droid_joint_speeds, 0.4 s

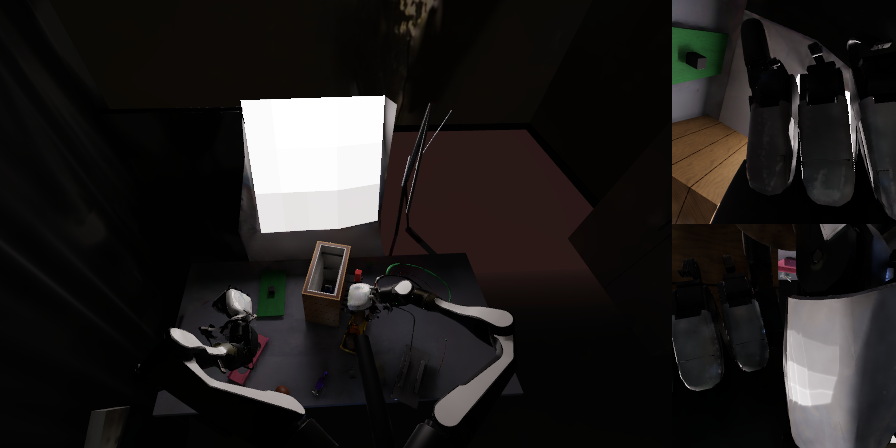R joints -25 -70 71 -105 28 20, 401 -28 81, -24 8 -97, -35 -93 1, 39, tips 17 102 74, 18 37 80, 19 75 9, 38 72 0, 53 70 -9. L joints 65 -21 28 -60 -62 132, 337 427 202, 22 35 -91, 97 -1 23, 64, tips 26 -118 71, 27 -29 75, 21 -77 4, 37 -74 -6, 52 -73 -17. Camera -126 69 1165, 67 -1 -74, 0 -100 1

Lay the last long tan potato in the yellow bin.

[-0.17, -0.19, 0.30, 0.35, 0.21, -0.32, 1.00, 0.000, 0.000, 0.000, 0.000, 0.000, 0.000, 0.000, 0.000, 0.000, 0.000, 0.000, 0.000, 0.000, 0.000, 0.000, 0.00, 0.00, 0.00, 0.00, 0.00, 0.00, 0.35, 0.000, 0.000, 0.000, 0.000, 0.000, 0.000, 0.000, 0.000, 0.000, 0.000, 0.000, 0.000, 0.000, 0.000, 0.000]
